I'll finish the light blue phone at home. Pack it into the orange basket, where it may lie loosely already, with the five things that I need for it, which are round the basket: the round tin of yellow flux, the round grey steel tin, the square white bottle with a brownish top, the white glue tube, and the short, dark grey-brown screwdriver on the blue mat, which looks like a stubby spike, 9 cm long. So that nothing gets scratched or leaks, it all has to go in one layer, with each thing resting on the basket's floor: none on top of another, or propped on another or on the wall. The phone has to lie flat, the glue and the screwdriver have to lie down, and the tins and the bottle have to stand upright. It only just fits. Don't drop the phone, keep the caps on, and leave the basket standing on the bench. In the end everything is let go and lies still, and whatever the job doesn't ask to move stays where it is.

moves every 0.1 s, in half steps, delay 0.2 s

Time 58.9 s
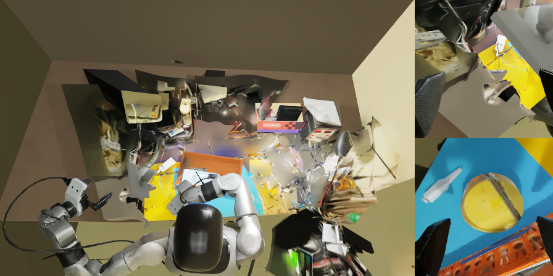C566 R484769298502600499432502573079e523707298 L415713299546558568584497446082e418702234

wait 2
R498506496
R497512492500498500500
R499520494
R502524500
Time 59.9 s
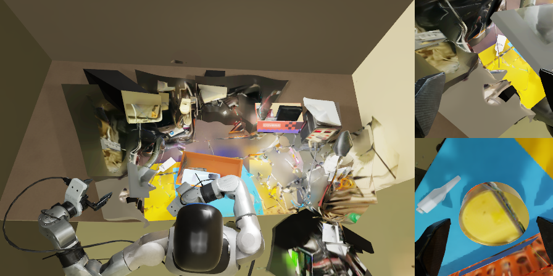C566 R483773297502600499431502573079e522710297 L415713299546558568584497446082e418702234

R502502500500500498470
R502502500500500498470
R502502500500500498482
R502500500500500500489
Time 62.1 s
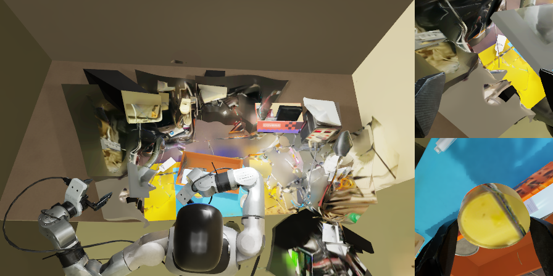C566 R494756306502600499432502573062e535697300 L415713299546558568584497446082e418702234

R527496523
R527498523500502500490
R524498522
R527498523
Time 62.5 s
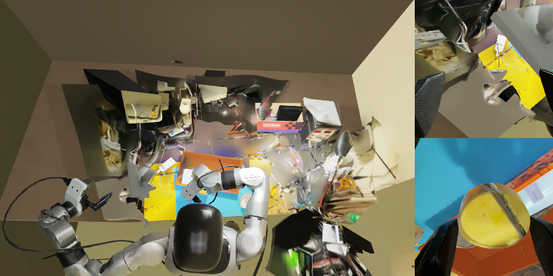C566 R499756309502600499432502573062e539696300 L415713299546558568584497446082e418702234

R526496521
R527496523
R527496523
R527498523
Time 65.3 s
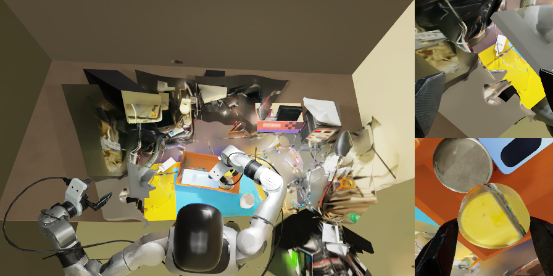C566 R524762327502600498433503574062e553698295 L415713299546558568584497446082e418702234

R503504510
R505504510
R505504510
R505504510
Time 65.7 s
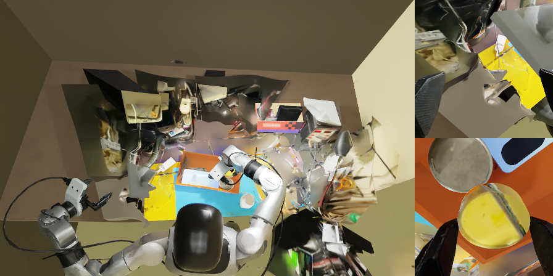C566 R524764328502600498433503574062e552699296 L415713299546558568584497446082e418702234

R505504510
R505504508
R503502508
R501498506
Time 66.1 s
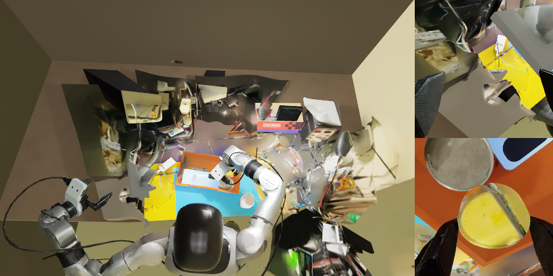C566 R525765328502600498433503574062e552700296 L415713299546558568584497446082e418702234

R501496506
R501496506
R501496506
R501496506
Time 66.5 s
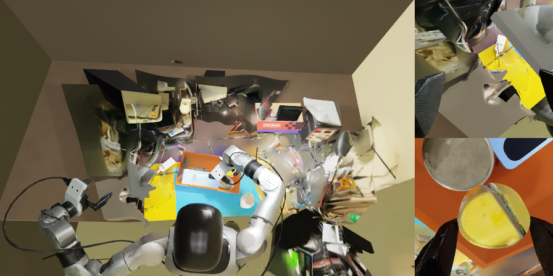C566 R525766329502600498433503574062e552701296 L415713299546558568584497446082e418702234

R498496504
R498496502
R498496502
R498496502
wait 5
R500502502 L511498507504498500500
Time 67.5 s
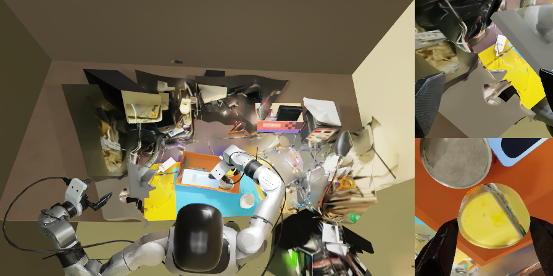C566 R525765329502600499433502574062e552701296 L415713299546558568584497446082e418702234

L520496514508498497500
R500504504 L530494517510498497500
R498504504 L530494519510498497500
R498506504 L530496517510498495500
R498506504 L530494519510498495500e502506496
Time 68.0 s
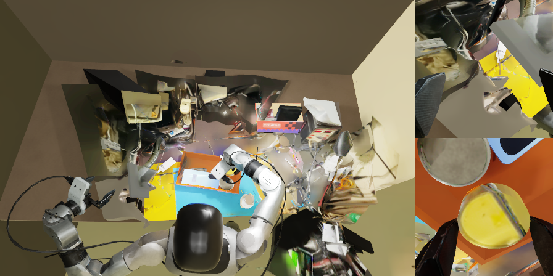C566 R526765330502600499434502575062e552701296 L418713302545554571585499448082e418704234

R498506502 L532496519508498495500e502506496
R500506502 L530496515508500497500
R500508500 L528496515510498497500
R500512498 L528498517510498497500
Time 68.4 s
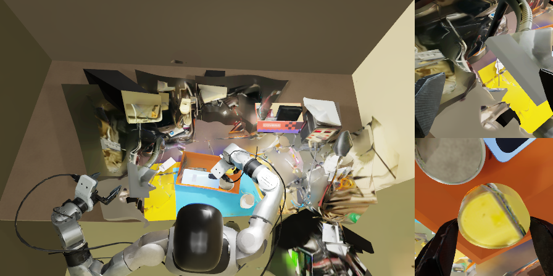C566 R525765331502600500434502575062e551701296 L422712305544549575586500449082e418705233

R500512496 L532498519508498495500
R500512496 L532500519508498495500
R500512498 L532500517508496495500
R502512498 L530500519510496497500
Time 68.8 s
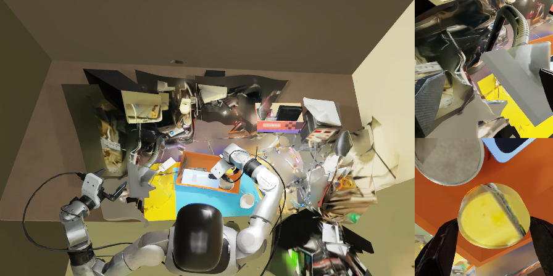C566 R525766331501600499434501575062e551702296 L427710308544543579587502451082e418708234

R504512498 L532500519508498497500
R504512498 L528500515508500497500
R504514496 L528502515506498497460
R502514496 L528500517508498497460
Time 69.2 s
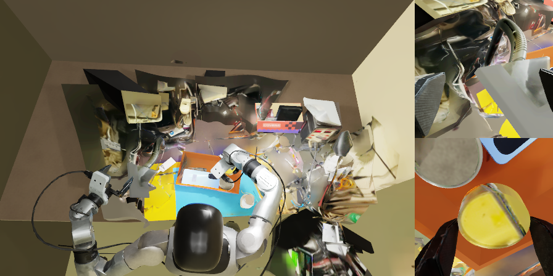C566 R525767331501600500434501575062e550702296 L432709312542537583588504453082e418711235

R502516496 L532502519508498497471
R502516498 L532502519510498497491
R504516496 L532502519510498497500
R504514496 L532500519510498497500
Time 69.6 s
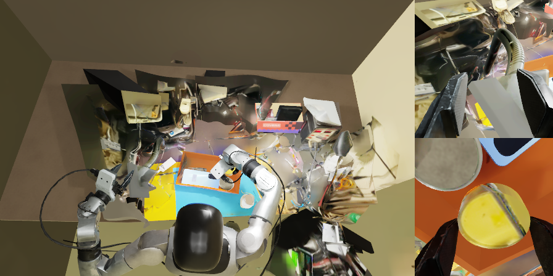C566 R525768331501600499434501575062e550703296 L436709314541533585589505455042e418713237

R504516496 L532500519510498497500
R504514496 L530500517508500497500
R504512496 L530500517508500497500
R504512496 L530502519508498499500
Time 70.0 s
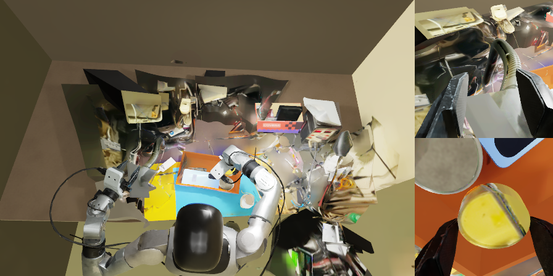C566 R525770331501600500434501575062e550704296 L441709318540527588590507457040e419716238

R504512496 L534500521510500499500
R504512496 L534502521510500499500
R504512496 L532500521510498499500
R502512496 L532502521510498499500
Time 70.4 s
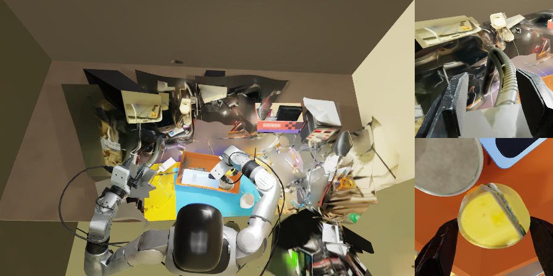C566 R525771331501600500434501575062e549705296 L445709321538521590591509459040e418718241

R502512496 L532502521510498501500
R504510496 L530502517508500501500
R504510496 L528502517506498503500
R504510496 L530502519506500503500
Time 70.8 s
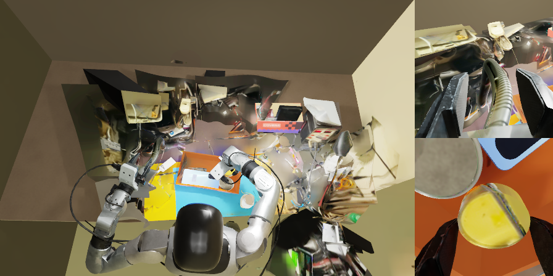C566 R525772331501600500434501575062e549705296 L451709325537516592592510461040e418720244

R504510496 L532502521508500503500
R504508496 L532502521508500503500
R504508496 L532502521507498505500e493488525
R504506498 L532504519507498505500e493484527
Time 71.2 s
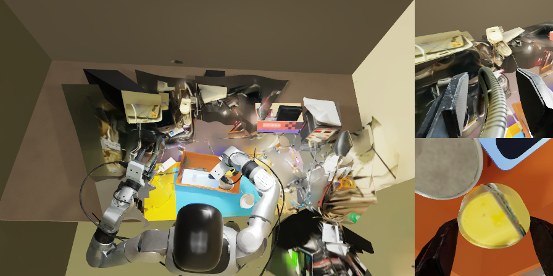C566 R525773331501600500434501575062e549705296 L455709328536512593592513463040e418720248

R502504498 L532502519508500503500
L528500517508500501500
L528500517505500506500
L530504517501500510500
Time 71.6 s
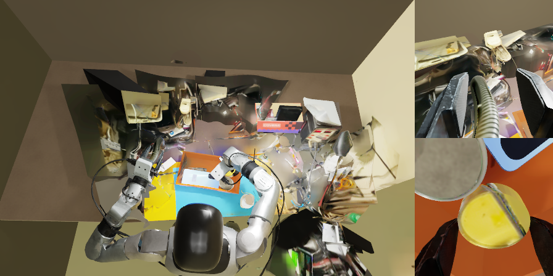C566 R525773331502600499434502575062e549706296 L460709332534509594592516465040e417718253

L530504519499502512500
L530504519499502510500
L528508519497500510500
L528508519497500510500e502472540
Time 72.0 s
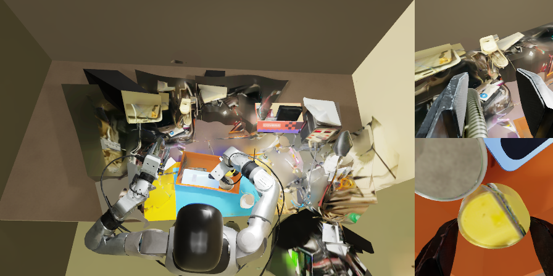C566 R525773331502600499434502575062e549706296 L465709335534509593591522464040e417715260

L526512517497500510500e504476538
R500502500500502500514 L524514518491502513500
R500502500500502500507 L526510517490504517500
L524512520484504524500
